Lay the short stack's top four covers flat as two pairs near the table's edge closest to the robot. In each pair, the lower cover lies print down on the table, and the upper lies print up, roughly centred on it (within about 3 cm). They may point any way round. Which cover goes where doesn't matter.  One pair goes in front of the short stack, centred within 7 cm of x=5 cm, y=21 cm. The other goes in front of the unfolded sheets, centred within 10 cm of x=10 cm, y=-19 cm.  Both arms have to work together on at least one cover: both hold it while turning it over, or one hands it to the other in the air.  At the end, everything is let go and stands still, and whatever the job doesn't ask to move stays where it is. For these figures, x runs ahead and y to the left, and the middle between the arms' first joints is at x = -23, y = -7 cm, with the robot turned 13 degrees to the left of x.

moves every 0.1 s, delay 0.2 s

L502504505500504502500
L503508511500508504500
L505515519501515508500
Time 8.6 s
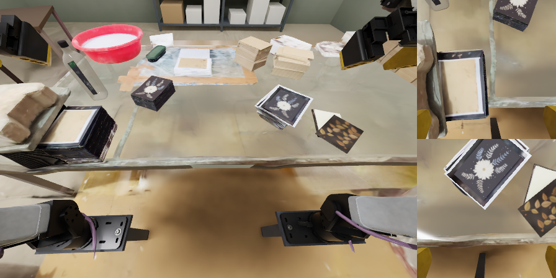C555 R589540327499589545600500503095 L411538322499587548600499504094

L507519527501520511500
L507521531502524514500
L507520534503525515500
L506519535504525515500
L506519535505526515500
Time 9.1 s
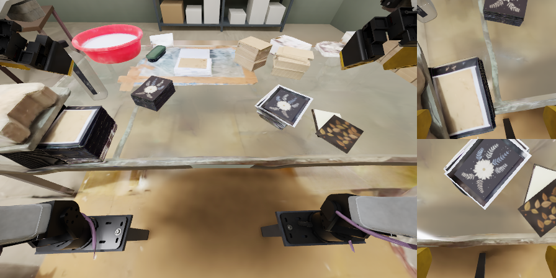C555 R589540327499589545600500503095 L414546330501588547598509481094

L506519536505526516500
L507519535505526516500
L508518536505526516500
L507519535505526516500
L507519535505526516500
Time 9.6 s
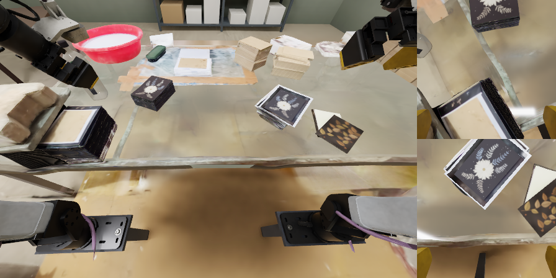C555 R589540327499589545600500503095 L418556341502588548584525452094

L508520535504527516500
L508520535504527515500
L509520535504527515500
L509520534505527515500
L510520534505527516500
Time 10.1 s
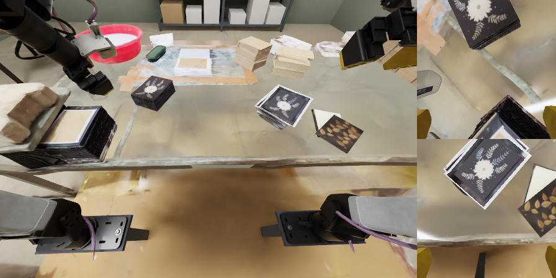C555 R589540327499589545600500503095 L421565353502587550559539429094

L510520533505527516500
L509521534504526516500
L509521534504526516500
L509519535505526516500
L511517538505526515500
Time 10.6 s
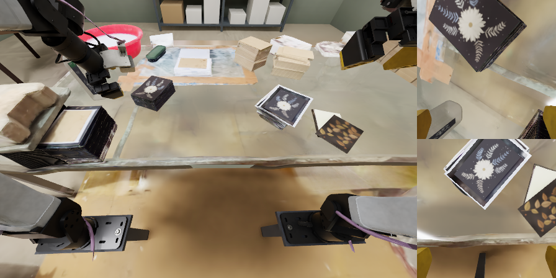C555 R589540327499589545600500503095 L424576364503587550527547416094

L511515539505524514500
L509510532504519510500
L507511525500513507500
L506511520497508504500
L506511518496505503500
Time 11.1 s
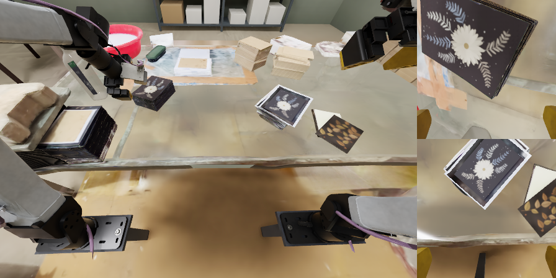C555 R589540327499589545600500503095 L427585375504587550497550413094

L507514510494503502500
L505513503494502501500
L504511502494501501500
L503509502495501501500
L504509504495501501500
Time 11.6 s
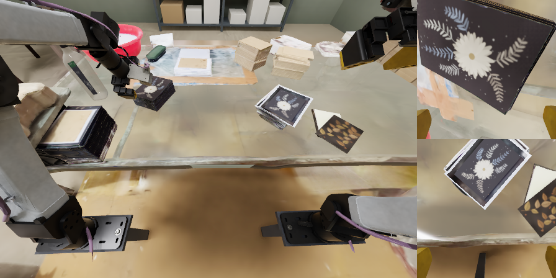C555 R589540327499589545600500503095 L429589381504588547493547412094

L504510503494501500500
L503505500495501500500
L502500497496501500500
L502499495497501500500
L502498497
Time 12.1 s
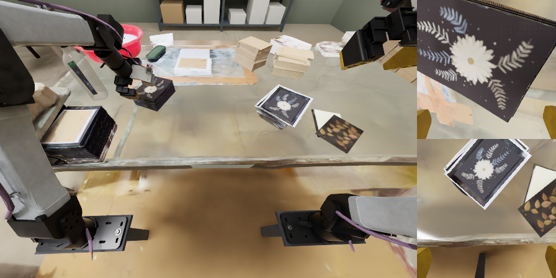C555 R589540327499589545600500503095 L429591382503590543492543410094

L502497498
L502497499
L502497499
L502497499
L502498499
hold
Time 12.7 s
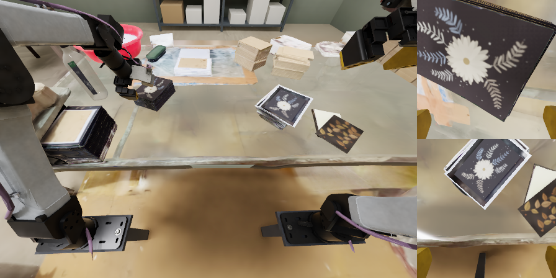C555 R589540327499589545600500503095 L429590382503591542492543410094

hold
hold
hold
hold
R496502503502496499500 L505513501
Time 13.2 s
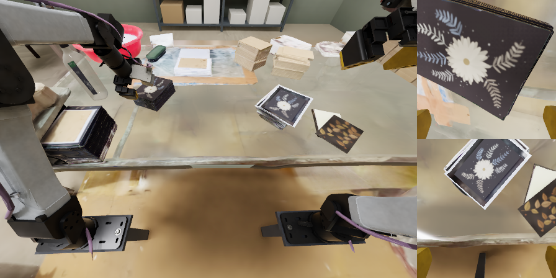C555 R589540328499589545600500503095 L430590382503591542492542410094

R492503505503492498500 L509525500
R486506509506485497500 L509533500
R479505512510479495500 L506538499
R474503515513474495495 L501531501
R473501517515472495495 L498524503
R473499519517472495495 L497517500
R472500520517472495500 L496514497
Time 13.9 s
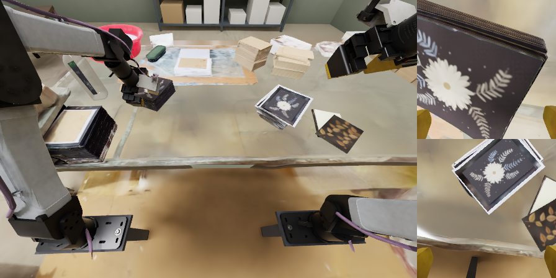C555 R583545331493587549597494524090 L432600381504591541490541409094

R471499520517472495500 L494511490
R471498520518471496500 L492506485
R471498520519471496495 L491500482
R470498519519471496500 L490492481503499499500
R468497519520471497500 L488492479
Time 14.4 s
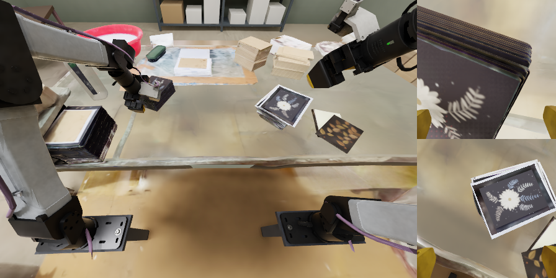C555 R575550337481580556584484552086 L432606377504592540490540409094

R468496519520471497500 L486492480
R468496518520472497500 L487492481503499499500
R468496518521472498500 L488492481503499499500
R467498518521471498494 L489492481503500499500
R467499518520471499494 L489492481503500499500
